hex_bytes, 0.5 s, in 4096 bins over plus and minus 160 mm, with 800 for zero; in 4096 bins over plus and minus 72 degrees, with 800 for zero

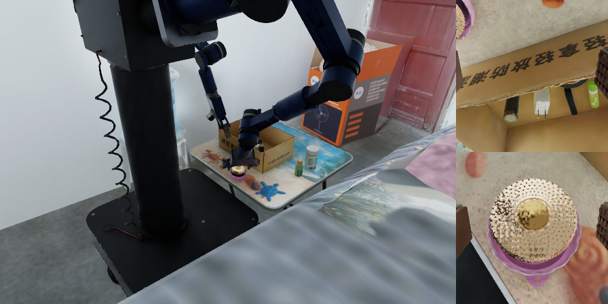R 42 738 1067, -6 77 64, 100 0 10, 73. L -13 629 1169, 26 96 9, -35 0 94, 74. Camera 786, 0 53 85, 100 0 0

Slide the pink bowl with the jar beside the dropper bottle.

8038038848017EF7FF63B800800800800800800016
